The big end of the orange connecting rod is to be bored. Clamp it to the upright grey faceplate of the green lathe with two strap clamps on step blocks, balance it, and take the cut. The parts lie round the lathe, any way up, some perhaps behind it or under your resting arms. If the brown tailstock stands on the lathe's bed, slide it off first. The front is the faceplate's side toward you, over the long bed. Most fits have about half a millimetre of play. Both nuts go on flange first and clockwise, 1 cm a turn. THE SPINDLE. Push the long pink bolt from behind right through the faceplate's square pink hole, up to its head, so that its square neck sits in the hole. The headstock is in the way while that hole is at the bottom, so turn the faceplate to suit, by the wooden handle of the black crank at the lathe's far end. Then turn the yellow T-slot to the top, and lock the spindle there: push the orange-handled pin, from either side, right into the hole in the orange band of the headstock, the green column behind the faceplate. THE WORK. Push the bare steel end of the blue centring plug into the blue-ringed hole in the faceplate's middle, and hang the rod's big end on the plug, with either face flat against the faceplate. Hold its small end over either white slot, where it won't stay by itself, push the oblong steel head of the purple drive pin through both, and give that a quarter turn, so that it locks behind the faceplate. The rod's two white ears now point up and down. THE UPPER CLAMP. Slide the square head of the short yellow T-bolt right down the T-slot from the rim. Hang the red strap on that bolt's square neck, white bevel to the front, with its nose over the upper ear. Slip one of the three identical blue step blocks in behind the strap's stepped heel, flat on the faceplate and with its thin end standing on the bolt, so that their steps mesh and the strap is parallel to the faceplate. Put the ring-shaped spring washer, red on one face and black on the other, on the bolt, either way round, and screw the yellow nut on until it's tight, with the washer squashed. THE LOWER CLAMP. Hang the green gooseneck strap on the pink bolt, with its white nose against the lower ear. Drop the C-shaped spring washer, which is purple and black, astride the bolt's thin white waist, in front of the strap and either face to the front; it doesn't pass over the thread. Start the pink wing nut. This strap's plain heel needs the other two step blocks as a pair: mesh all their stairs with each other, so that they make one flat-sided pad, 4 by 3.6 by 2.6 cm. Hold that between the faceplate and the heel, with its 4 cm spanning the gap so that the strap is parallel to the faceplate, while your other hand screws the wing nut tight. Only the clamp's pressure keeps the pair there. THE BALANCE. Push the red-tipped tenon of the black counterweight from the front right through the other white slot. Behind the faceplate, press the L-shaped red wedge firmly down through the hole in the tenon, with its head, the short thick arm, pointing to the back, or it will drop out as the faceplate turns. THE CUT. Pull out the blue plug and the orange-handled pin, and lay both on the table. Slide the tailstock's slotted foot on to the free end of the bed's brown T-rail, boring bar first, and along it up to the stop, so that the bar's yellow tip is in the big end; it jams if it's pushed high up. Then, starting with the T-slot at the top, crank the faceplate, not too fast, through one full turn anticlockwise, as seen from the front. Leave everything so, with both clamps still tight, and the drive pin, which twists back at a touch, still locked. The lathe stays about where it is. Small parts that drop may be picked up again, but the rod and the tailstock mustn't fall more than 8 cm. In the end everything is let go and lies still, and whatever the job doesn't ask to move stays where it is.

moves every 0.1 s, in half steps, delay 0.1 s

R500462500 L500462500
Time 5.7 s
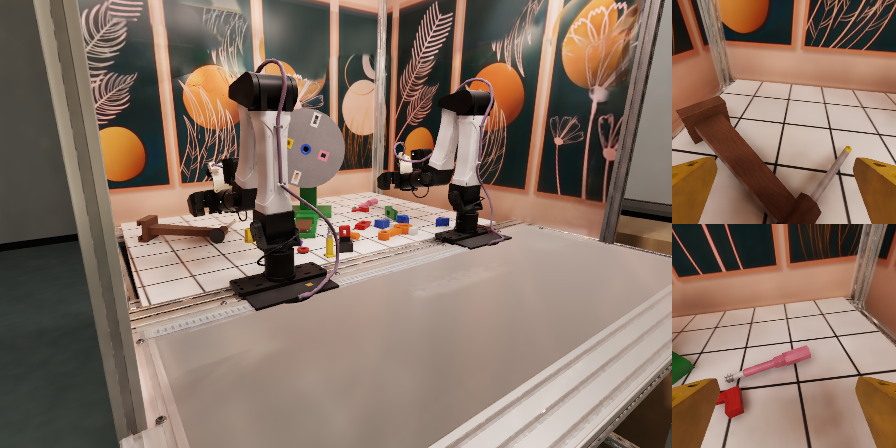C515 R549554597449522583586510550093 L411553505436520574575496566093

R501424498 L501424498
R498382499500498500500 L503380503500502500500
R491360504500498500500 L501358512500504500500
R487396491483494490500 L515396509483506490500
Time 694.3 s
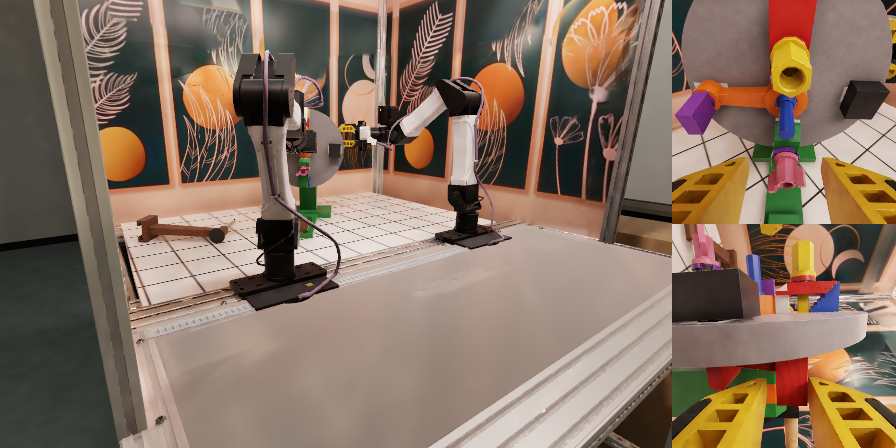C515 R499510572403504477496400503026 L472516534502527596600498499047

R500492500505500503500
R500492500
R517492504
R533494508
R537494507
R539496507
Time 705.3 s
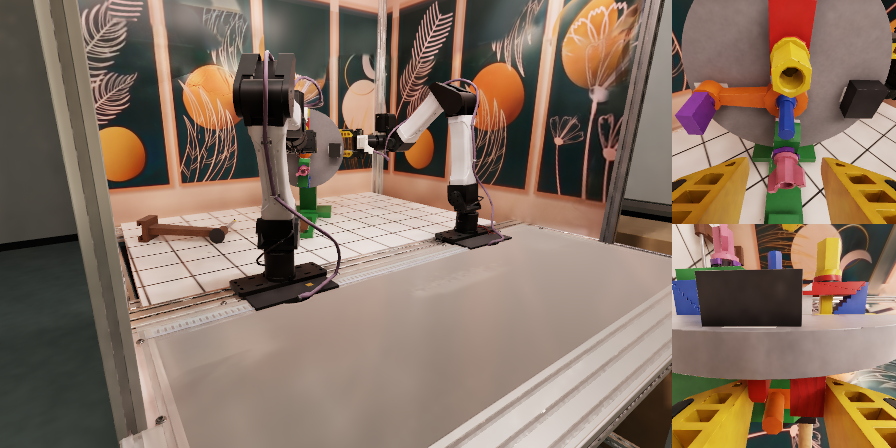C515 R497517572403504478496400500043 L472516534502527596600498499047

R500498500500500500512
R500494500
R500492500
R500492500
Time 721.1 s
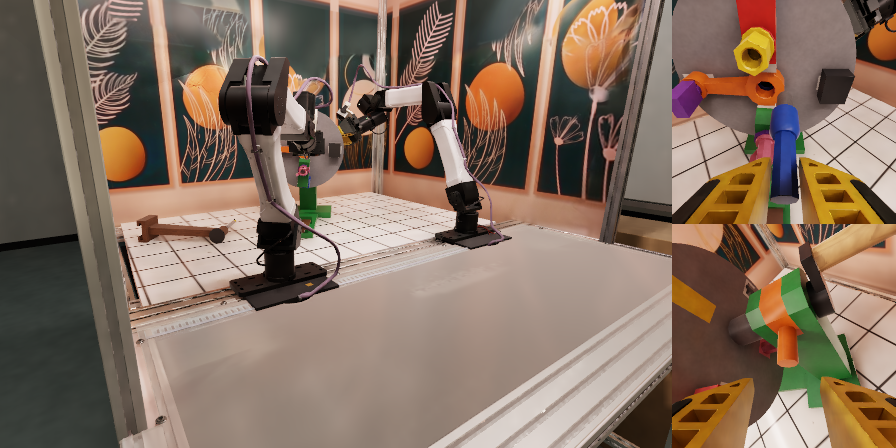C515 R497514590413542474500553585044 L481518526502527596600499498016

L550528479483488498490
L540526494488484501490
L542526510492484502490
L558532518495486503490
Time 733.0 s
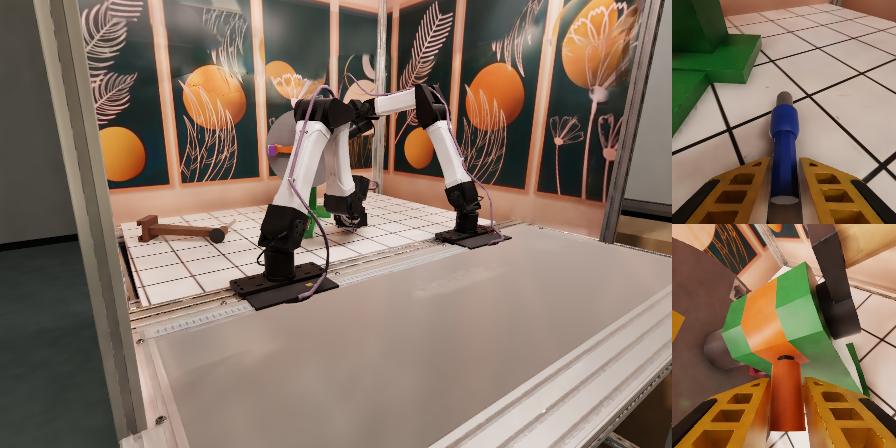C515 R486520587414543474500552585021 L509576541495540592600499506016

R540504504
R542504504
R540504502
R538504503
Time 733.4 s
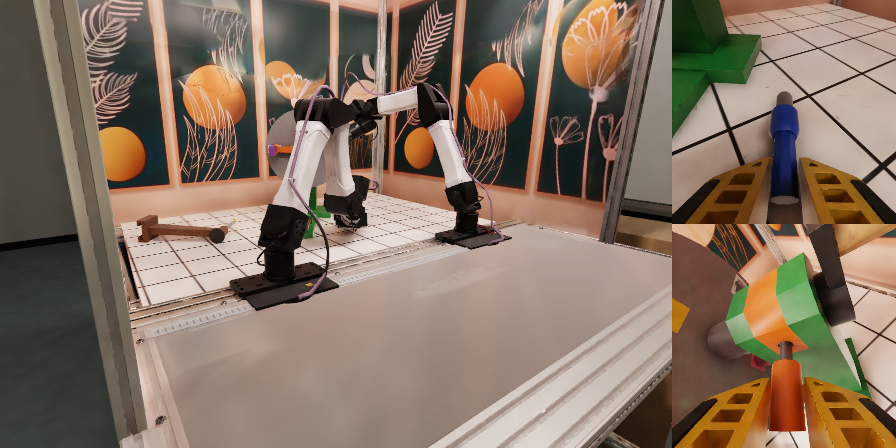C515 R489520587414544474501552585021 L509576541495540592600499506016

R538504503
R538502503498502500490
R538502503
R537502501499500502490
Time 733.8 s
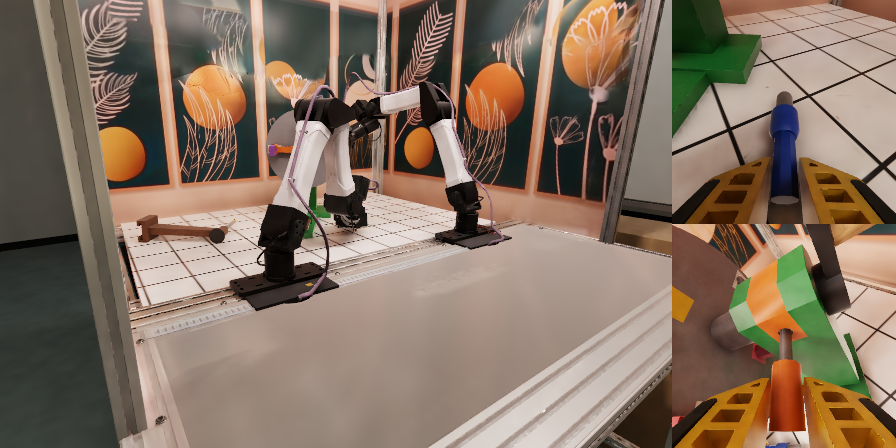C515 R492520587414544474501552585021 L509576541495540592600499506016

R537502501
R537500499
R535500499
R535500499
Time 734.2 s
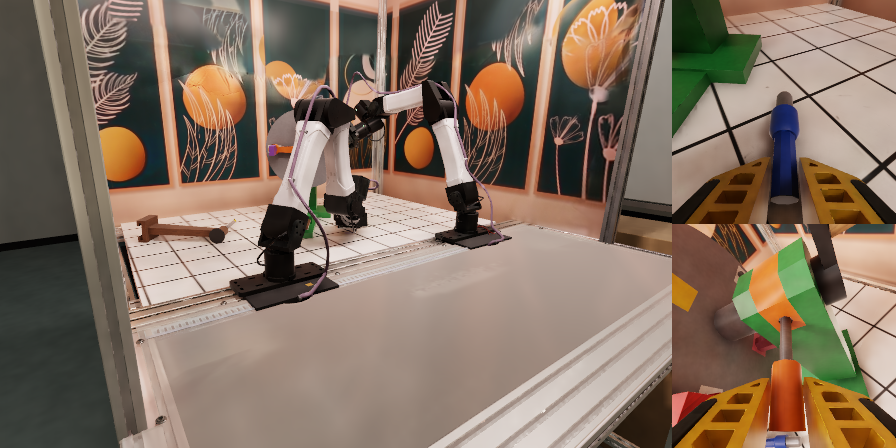C515 R495520587414544475501551586021 L509576541495540592600499506016

R535500499
R535500499
R535500499
R532502496495498503490
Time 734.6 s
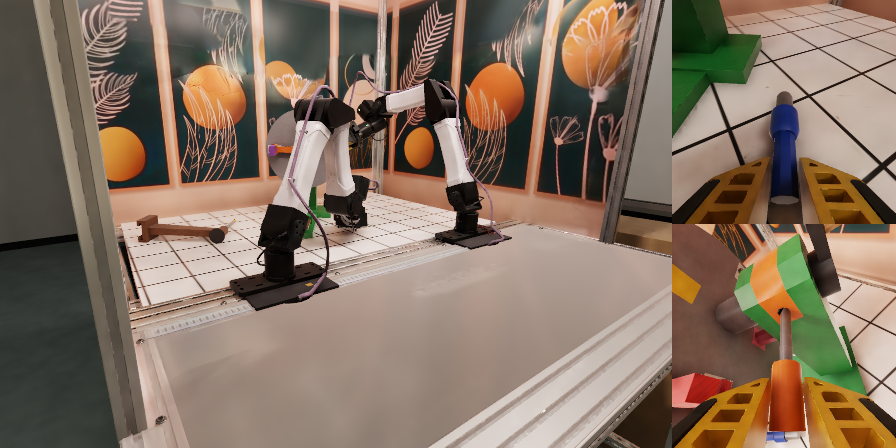C515 R498520587414544475501551586021 L509576541495540592600499506016

R526502495495498503490
R520502489495498503490
R514502484493496504490
R513502484493496504490
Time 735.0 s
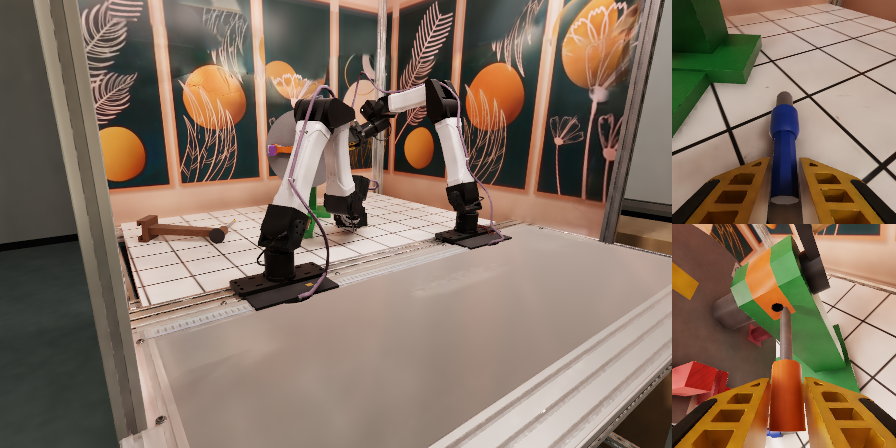C515 R500520589414545477502550587021 L509576541495540592600499506016

R509500487493496504490
R509500487493496504490
R510498489493498504490
R508498492495498503490
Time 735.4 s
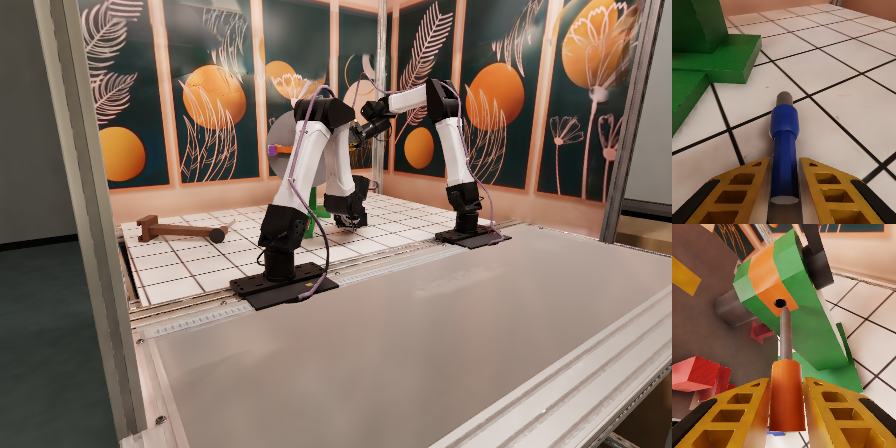C515 R501521588414544475501551586021 L509576541495540592600499506016

R503496495
R500496498
hold
hold
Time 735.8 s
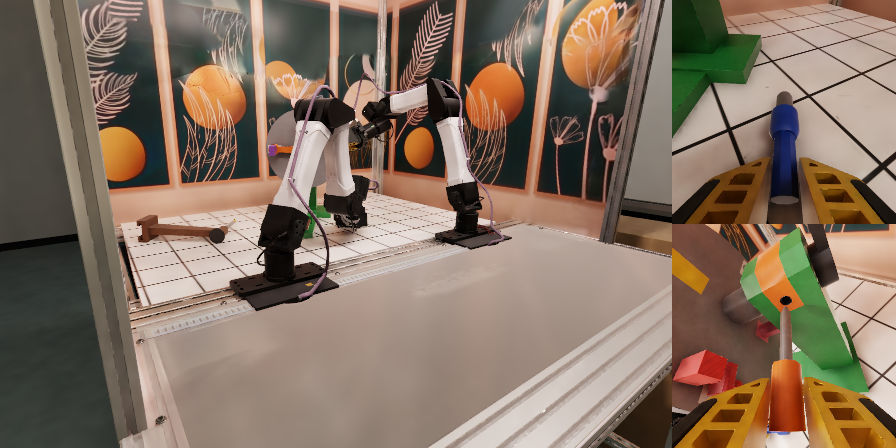C515 R502520587413542474500552585021 L509576541495540592600499506016

hold
hold
R523516500504500499490 L500500500498500500527
R545528499510498498490 L500500500498500500527
R555554498517496496490 L502494483498502500519
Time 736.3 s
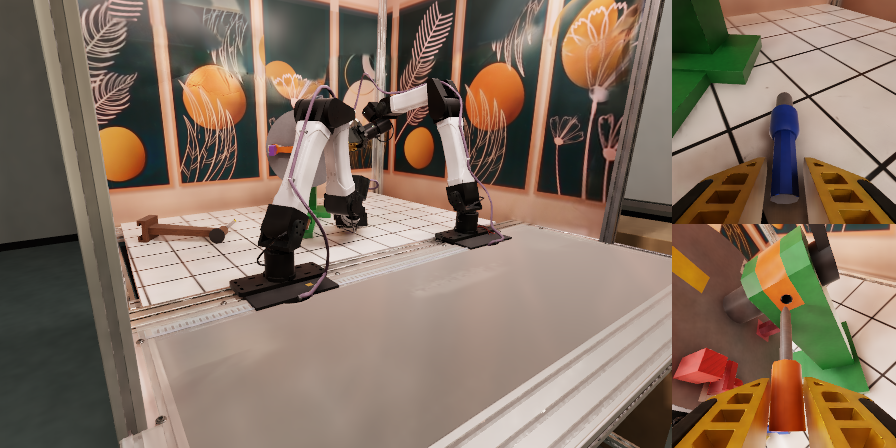C515 R503521587413542474500552585021 L509576541496539592600498506032

R551570497528494495490 L503490462
R540582494531492494490 L503486446
R533586502538492494490 L492470436496496499509
R534582518546494494490 L487456435497492495509
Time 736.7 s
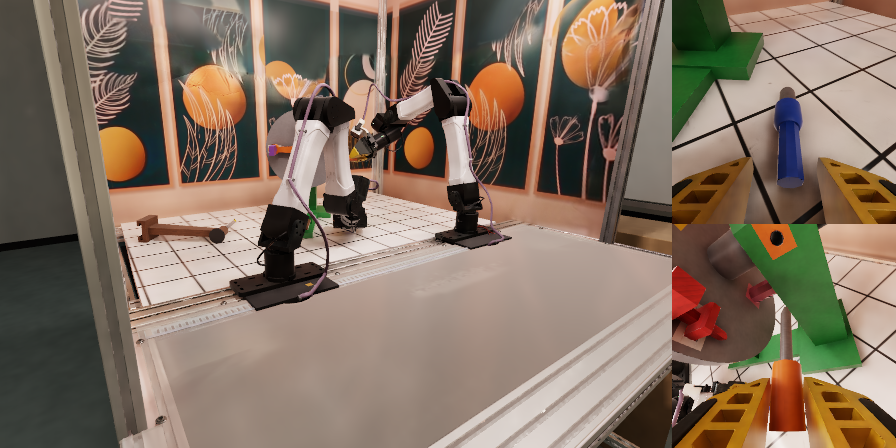C515 R512532583415546474499548588021 L509576538495540591600500506044

R538580527550498495490 L475452436494486493505
R538580527550498495490 L451458438490478494508
R538580525550498495490 L433468439484472496508
R536580526552496493490 L418474438480468495505
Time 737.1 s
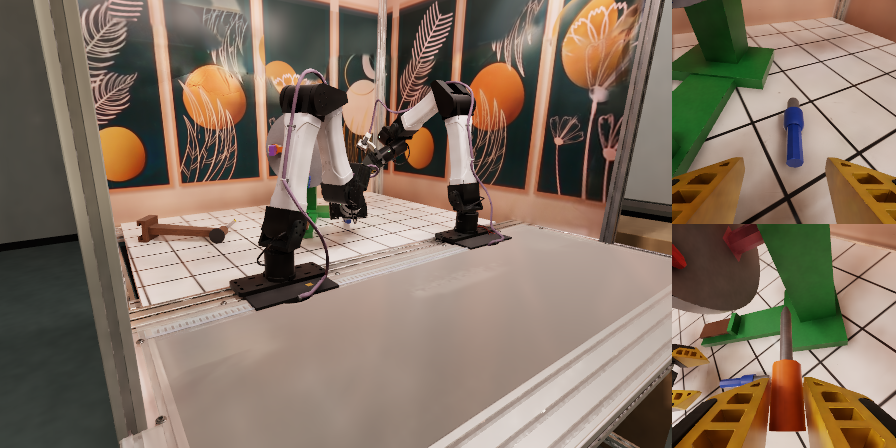C515 R518545583417551479497534594021 L506565532491539592599495512056

R523556527542498495490 L433492449481476499500
R521556524542498495490 L425500449481474499509
R521560519540498496490 L412508448480470501509
R528578513539496492490 L399498443479466499505
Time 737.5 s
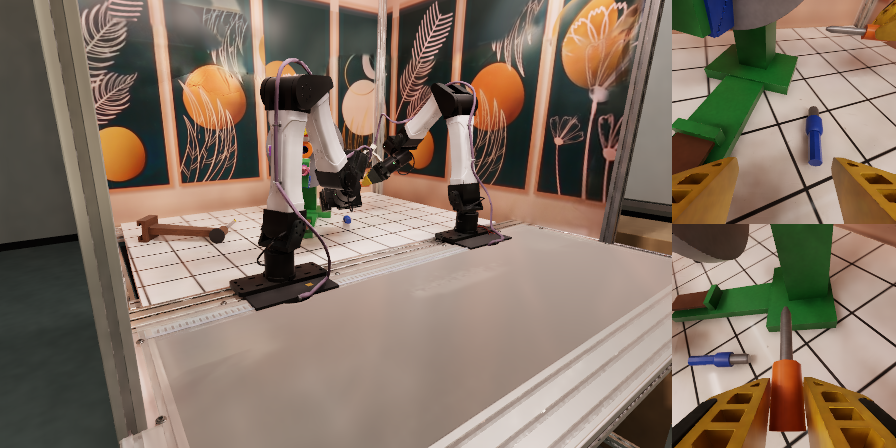C515 R523556582418555485494518598021 L497559527481544588596491525067

R521574517533498492490 L395488446481464499509
R512562524530500494490 L393490447481464499508
R504558524524500496490 L393496447482464501500
R504550522515502496490 L423504456484474502500
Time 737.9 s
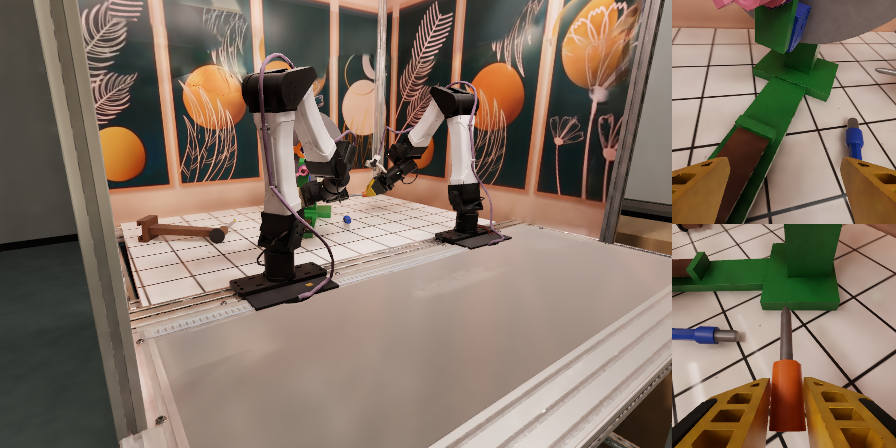C515 R526563581418557489493508599021 L485554523469547583591490540075

R503556520509504494490 L426498459485474500500
R503564518506504492490 L420496463485472500500
R504572515504504493490 L404486465487466497500
R503564514502504491490 L429484471491474498500
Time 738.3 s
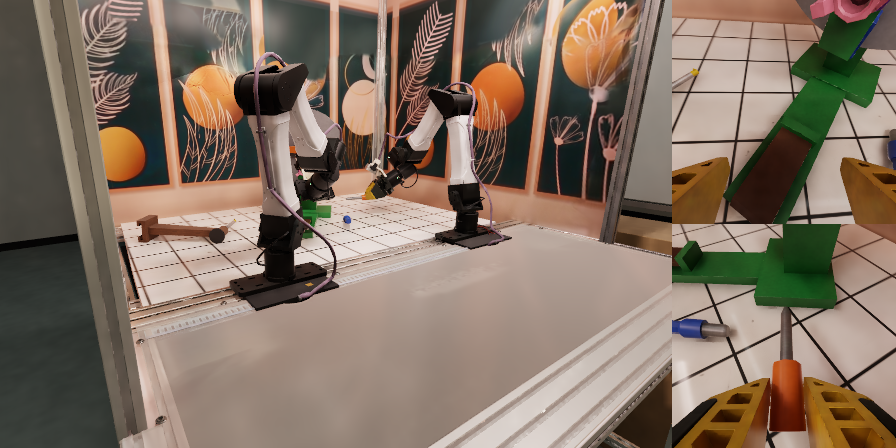C515 R526566582418556491492503600021 L473554519458552575585492553075

R503548514502504493490 L431486474491476498500
R503536514504504493490 L425490474491474498500
R503532512502504493490 L407486474491470496500
R504534509502504491490 L434486478493478496500
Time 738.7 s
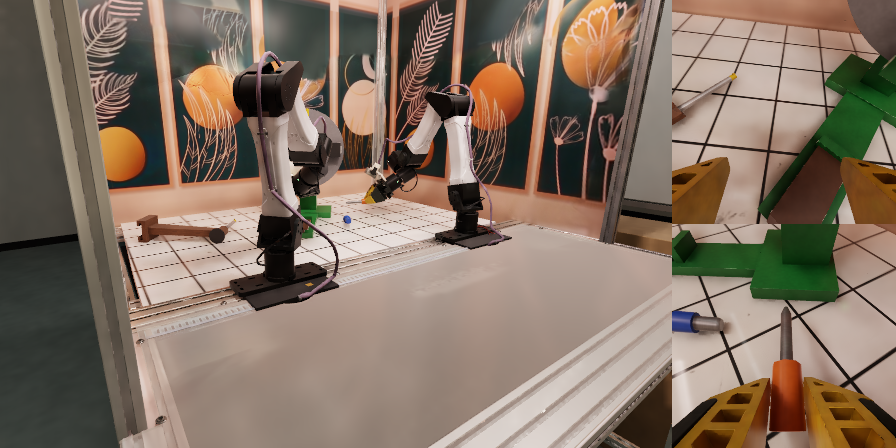C515 R526569583418556492492503600021 L461552518448554567576493565075

R506534509500504492490 L439488480493480496500
R506532507500504492490 L438494483492480494500
R505522503 L417496484490474492500
R502510501 L440502484490480492500
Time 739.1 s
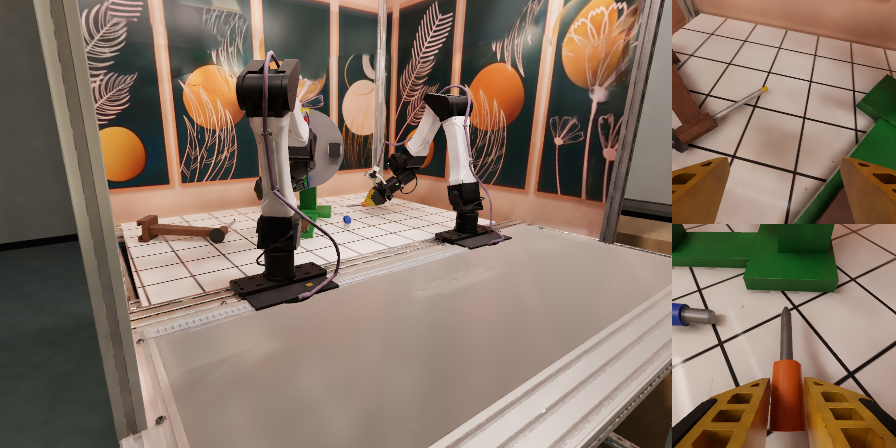C515 R526573584419559493494503600021 L449549517440555558566493575075

L445510487488482493500
L441520488485482491500
L422520487485474491500
L443518486488482493500
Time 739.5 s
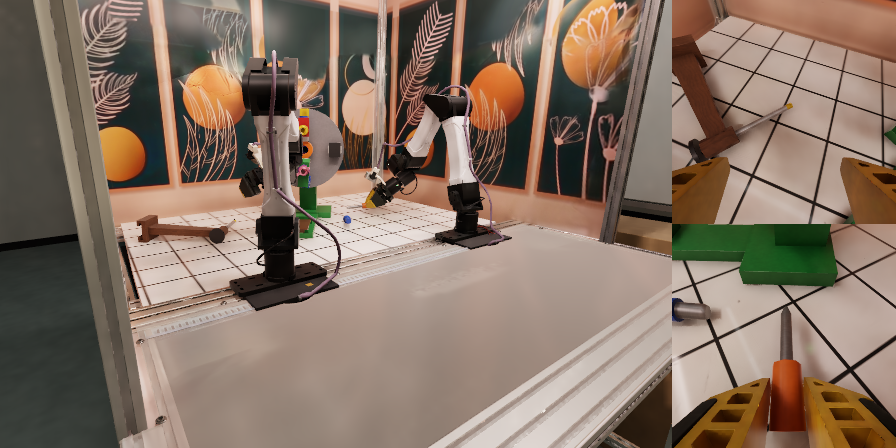C515 R527574584420560494494502600021 L437547517434556549556493583075

L447518487489484490500
L443522486489482490500
L422522487487476491500
L447522487489482490500
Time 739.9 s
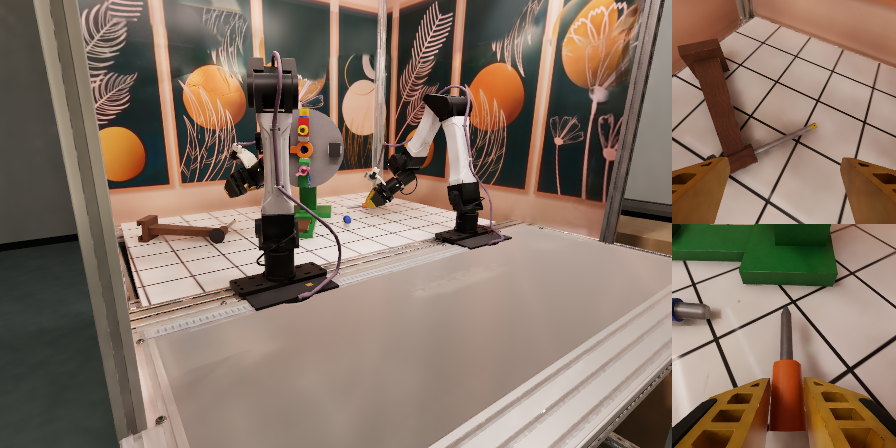C515 R527574584420560494494502600021 L425548516429558540545494589075

L450524484489484490500
L446526481489482490500
L425530480489476488500
L447528480489482490500
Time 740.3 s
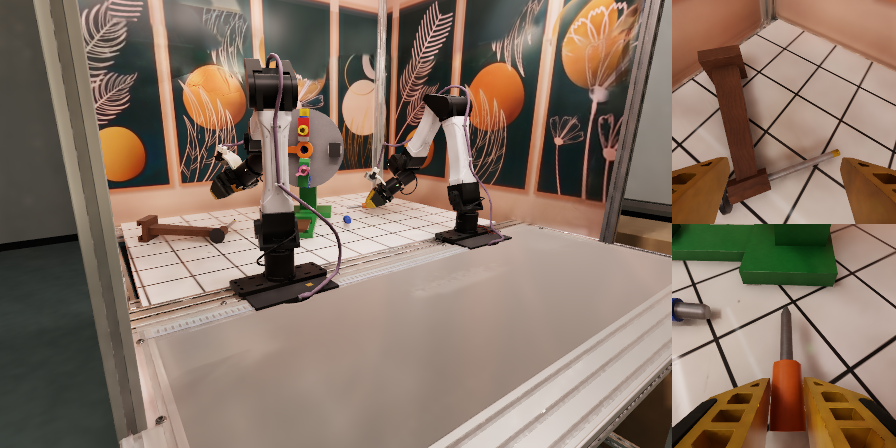C515 R527574584420560494494502600021 L414549516426560530534495594075

L451530477491484490500
L448534476491484488500
L430536475491478488500
L447532477491484490500
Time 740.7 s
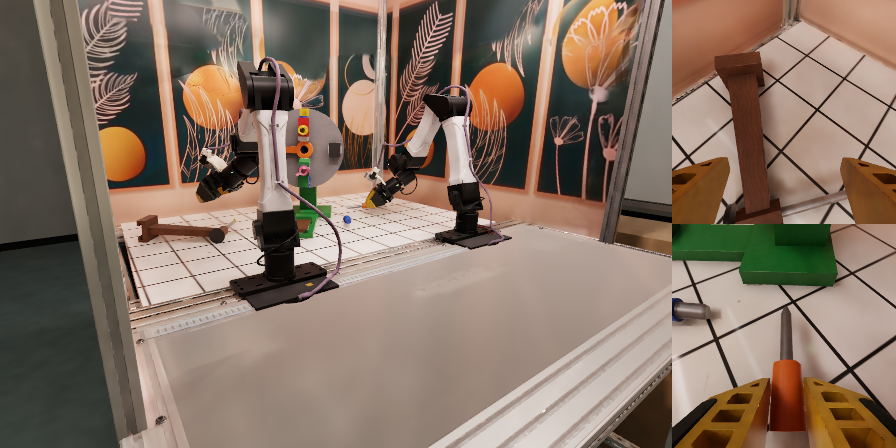C515 R527574584420560494494502600021 L403552514424562521523496597075

L455536476491486490500
L457538478491486490500
L447540478493484489500
L450540476493486489500
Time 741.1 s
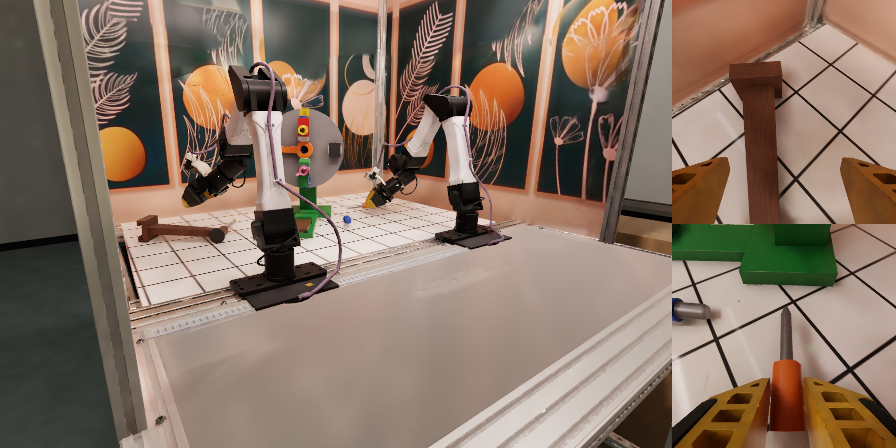C515 R527574584420560494494502600021 L393555512424563512514498599075

L463536478495490489500
L474530486496494491500
L481528490498496492500
L485526491498498492500
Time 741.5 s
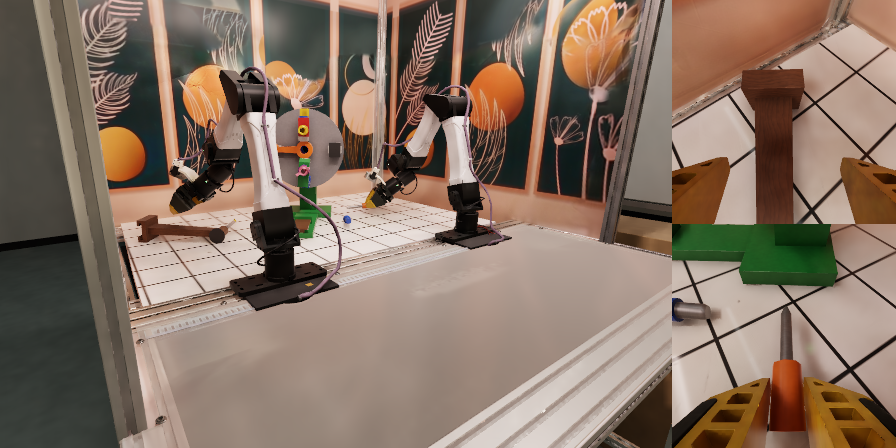C515 R527574584420560494494502600021 L385559509424565506507500600075

L486524493499498494500
L485520498
L485518500
L485516500499500496500
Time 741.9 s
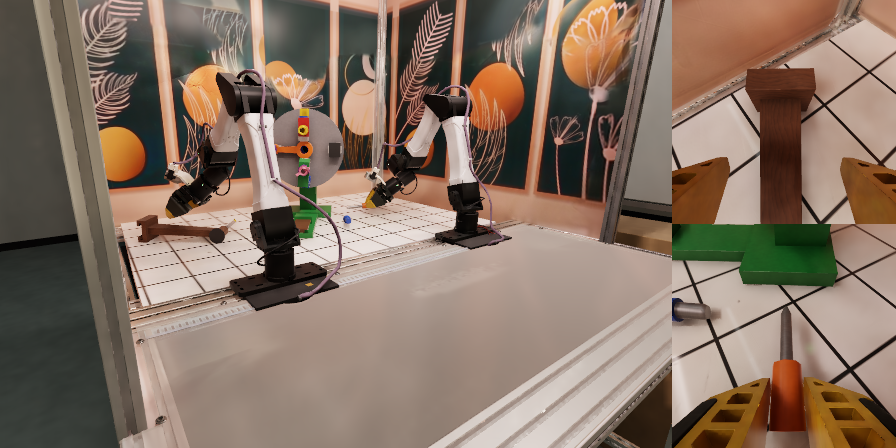C515 R527574584420560494494502600021 L383562508425566503505500600075

L487516499
L492512500
L498512500
L500510502
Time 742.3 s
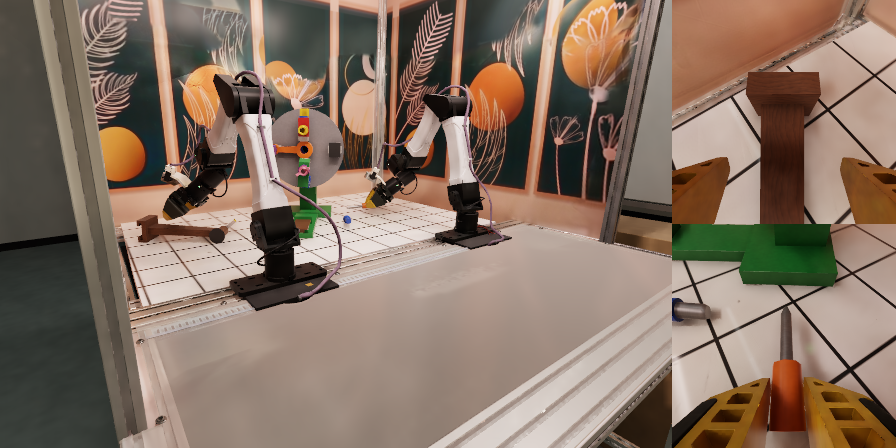C515 R527574584420560494494502600021 L381563507425566503504500600075

L500510502
L500510502
L500510502
L500508500
L500506500
hold
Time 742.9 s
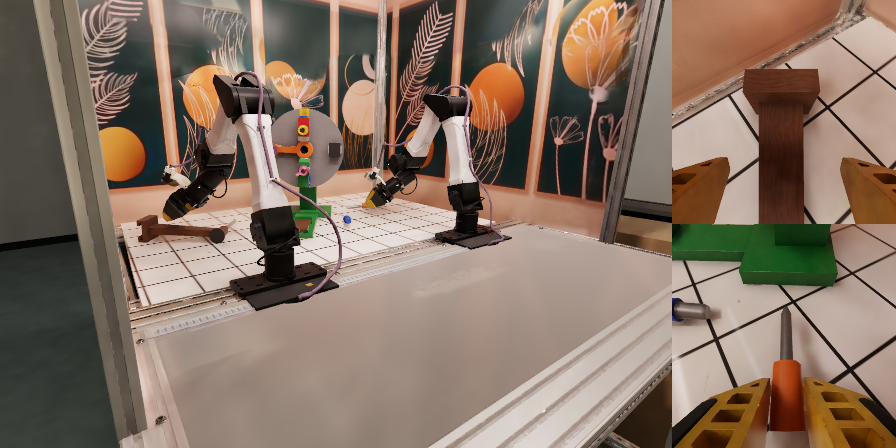C515 R527574584420560494494502600021 L381564508426567503505500600075

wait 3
R500508500
R500514500499498502490
R500520500
R500526498
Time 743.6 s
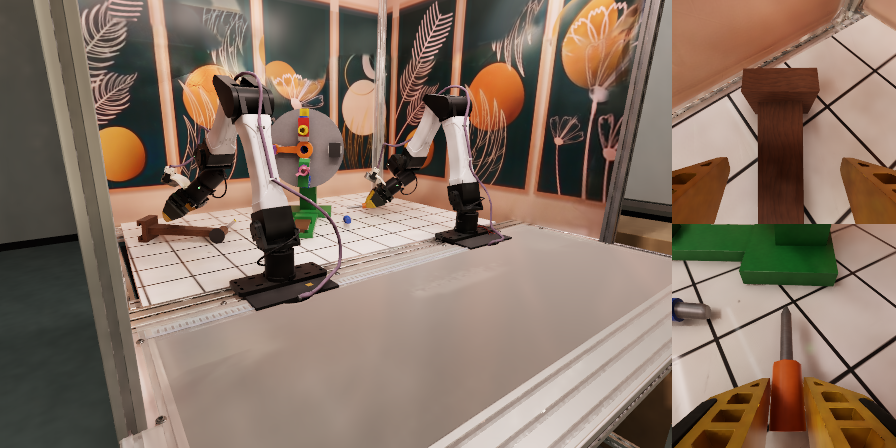C515 R527574584420560494494503600021 L381564508426567504505500600075

R500524500
R499520502505500505490
R498516507505500505490
R498512507505500505490
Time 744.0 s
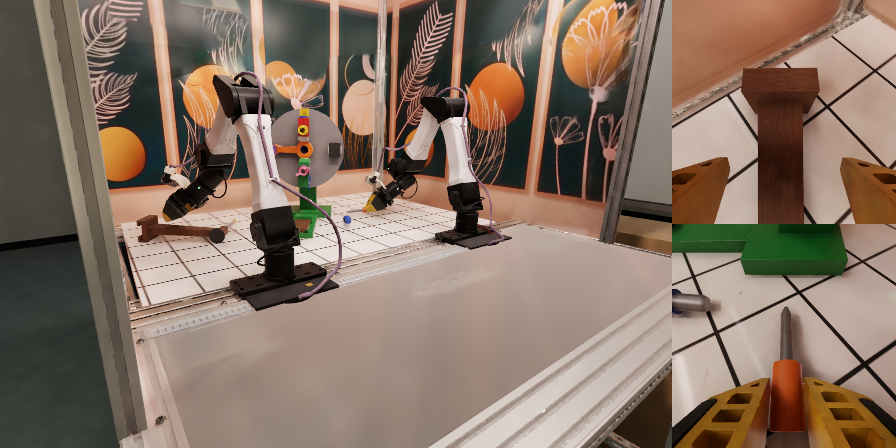C515 R527578583420560492494504600021 L381564508426567504505500600075

R496506509505500505490
R498504507
R498504507
R500504506
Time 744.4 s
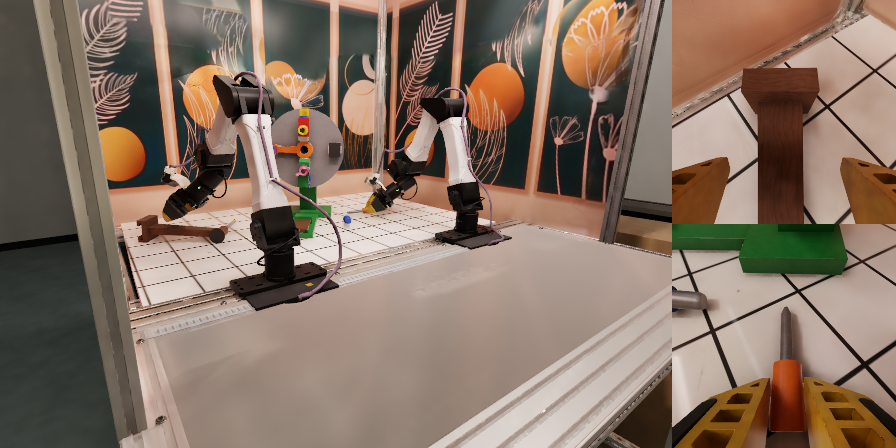C515 R527578583420559493494503600021 L381564508426567504505500600075

R499504504
R499504504
R501502504
hold
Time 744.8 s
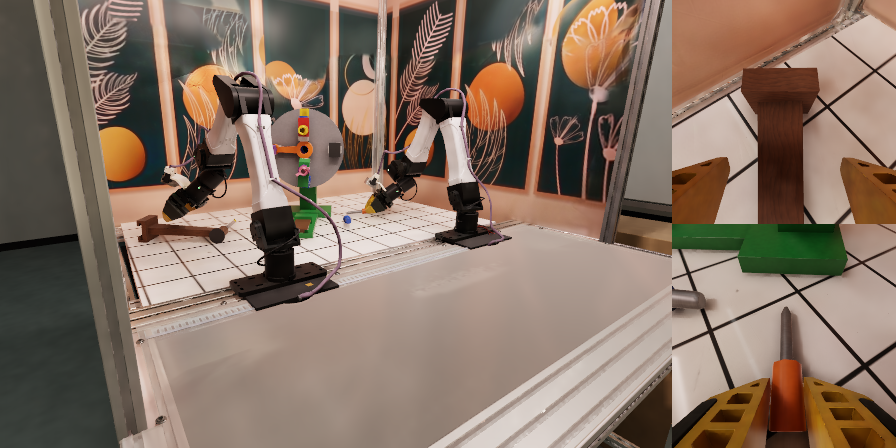C515 R526579583419558493493502600021 L381564508426567504505500600075

hold
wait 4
L498504499
L493510498
L491514496
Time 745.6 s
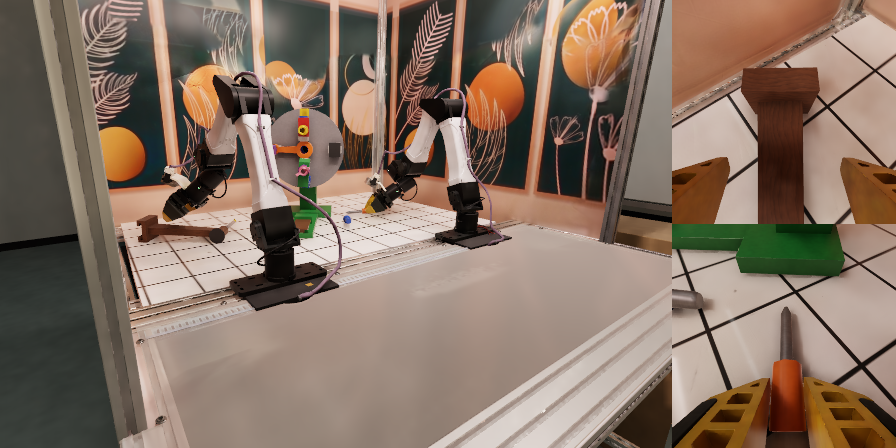C515 R526579584419558494494502600021 L381564508426568503505501600075

L487516497
L486512502502500501500
L487512505
L487512507
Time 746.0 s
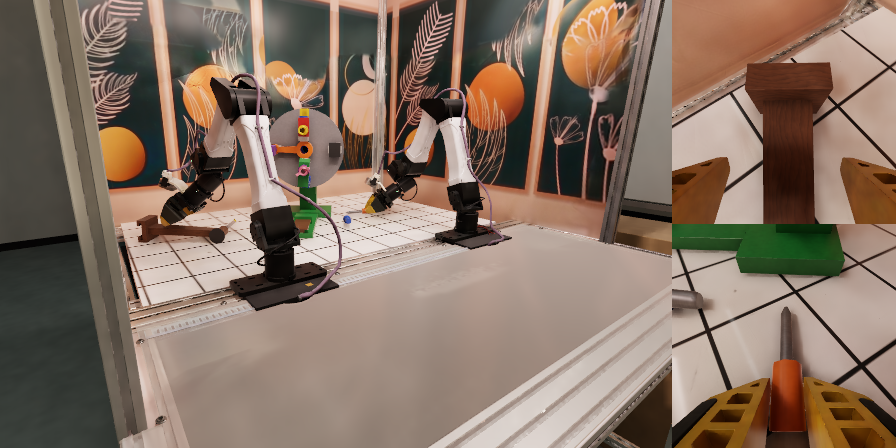C515 R526579584419558494494502600021 L380567506427568501504502600075

L485510508
L485510508
L485512508
L490508509
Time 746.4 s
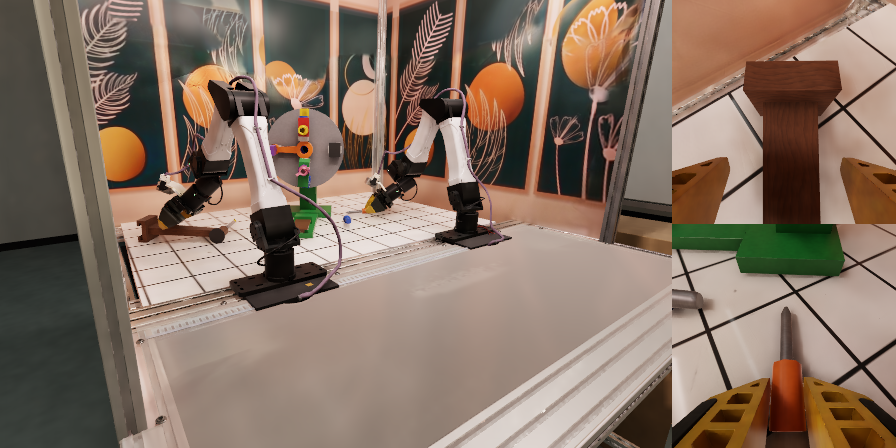C515 R526579584419558494494502600021 L378569506427568501503502600075

L488508509
L486508510
L484510510
L482510511
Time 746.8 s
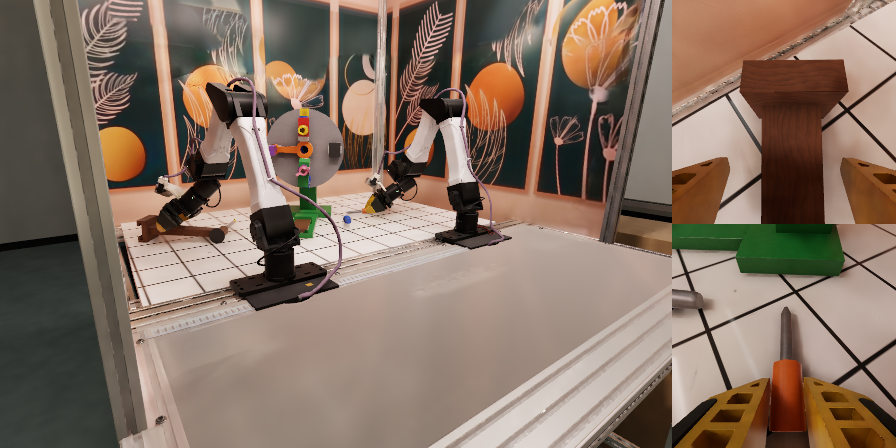C515 R526579584419558494494502600021 L377571506427568500503503600075

L483506513
L481502513505502503500
L481502513505502503500
L481504513505502503500
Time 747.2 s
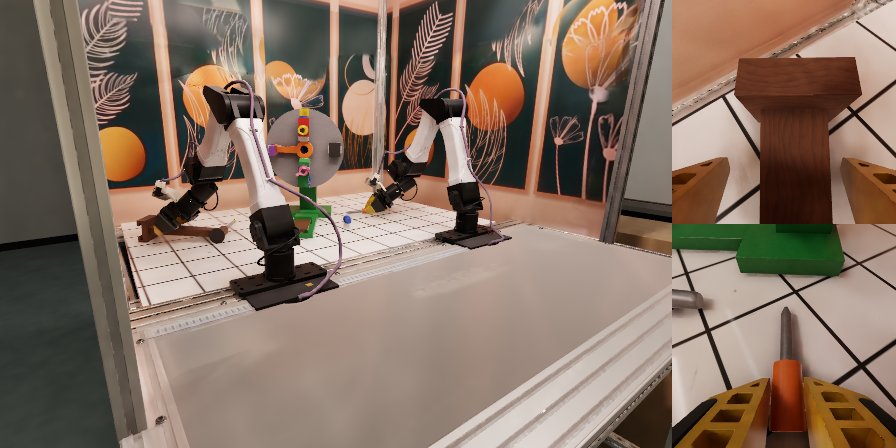C515 R526579584419558494494502600021 L374574506427568500503503600075

L482506511505502503500
L488504511505504503500
L493500512505504503500
L495496512505504503500
